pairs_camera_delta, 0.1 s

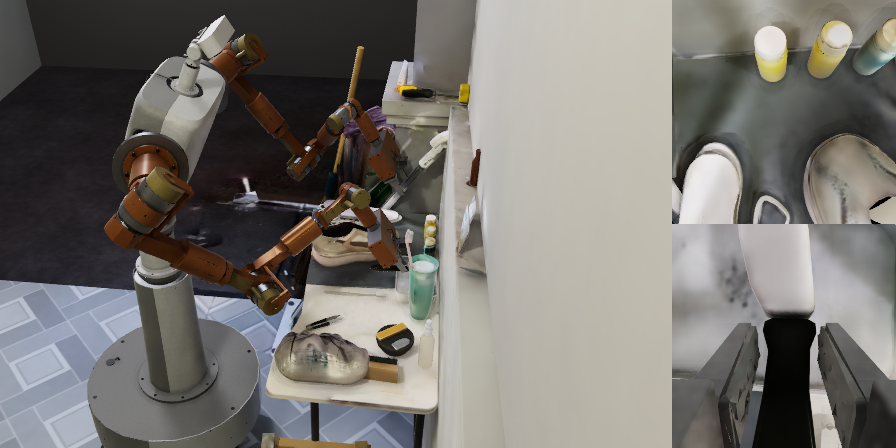R 184 114 1974, 54 70 46, -2 56 -83, 20. L 199 -122 2139, 52 76 39, -19 55 -81, 84. Camera 1300, 0 -83 -56

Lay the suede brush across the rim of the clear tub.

R: position x=+4 y=-5 z=+4 rotation rx=+0.1 ry=+1.7 rz=+1.1 grip=-20 | L: position x=-1 y=+2 z=+0 rotation rx=+0.1 ry=-0.1 rz=+0.1
